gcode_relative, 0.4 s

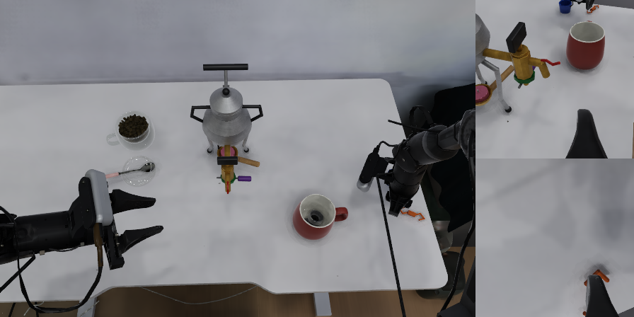R 329 -402 49, -2 -24 -97, 86 -49 11, 29. L 222 133 260, 28 -86 -42, -95 -31 0, 43. Camera -1 0 850, 49 -2 -87, -4 -100 1

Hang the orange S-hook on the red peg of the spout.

T1 G91 G1 X-3.1 Y-13.5 Z2.1 A-1.0 B3.7 C1.6 S28.5
T2 G91 G1 X0.0 Y0.0 Z0.0 A0.0 B0.0 C0.0 S43.3
